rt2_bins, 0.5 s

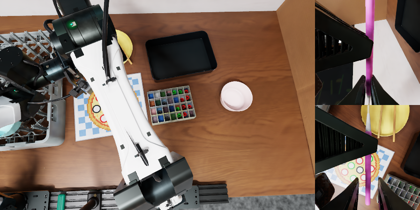R 381 -75 240, 28 17 -95, 51 -86 0, 23. L 424 -46 236, 45 -89 -3, 13 10 -99, 6. Camera 135 -204 699, 27 -3 -96, -4 -100 2

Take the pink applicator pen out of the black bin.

0 128 130 128 154 83 126 187 131 128 117 97 178 125 255
